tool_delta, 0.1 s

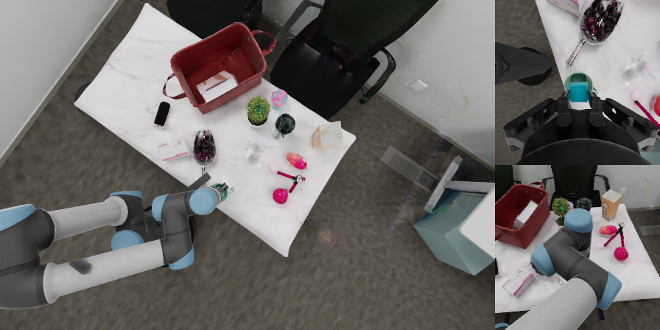R -125 975 -79, 0 100 0, 77 0 64, 38. Camera 1154, 1 100 4, 100 -1 0

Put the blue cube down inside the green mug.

R502500527500500500462
